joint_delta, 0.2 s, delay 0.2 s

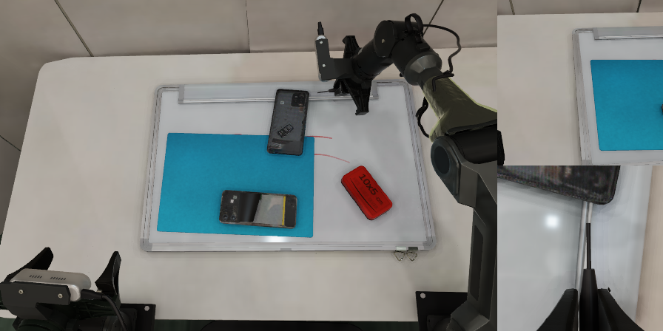R joints 14 136 -112 15 56 -92, 501 -136 65, 16 27 -95, 97 13 20, 10. L joints -2 -1 -29 -3 65 1, 97 291 260, 86 -5 -50, -4 -100 4, 100. Camera 2 12 874, 37 5 -93, 2 -100 -5

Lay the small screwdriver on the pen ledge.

R460592399571536509490
